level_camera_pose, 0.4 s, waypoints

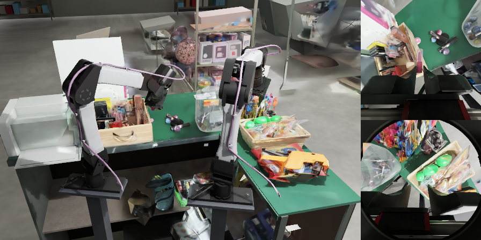R 309 578 1156, 22 87 43, 89 0 -46, 51. L -113 606 1169, -5 59 81, 94 31 -17, 19. Camera 771, 0 50 87, 100 0 0
R577644539522587543589500454051 L472652542495559581594531483019

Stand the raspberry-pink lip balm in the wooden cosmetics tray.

R577644539522587543589500454052 L459642544509582557578530445000
